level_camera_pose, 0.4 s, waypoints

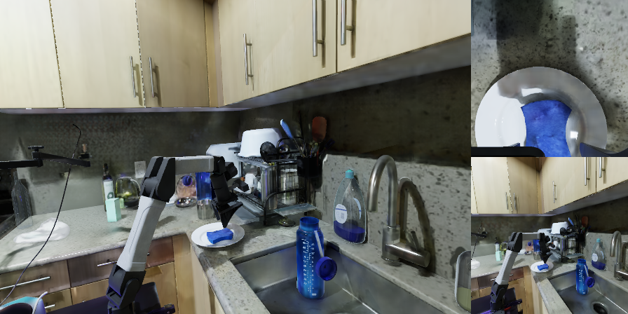R -77 376 902, 23 96 15, 38 6 -92, 74. Camera 455, -1 13 99, 100 5 0
R481594475523596515538506408074

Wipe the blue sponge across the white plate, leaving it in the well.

R479603477518598509538501408074
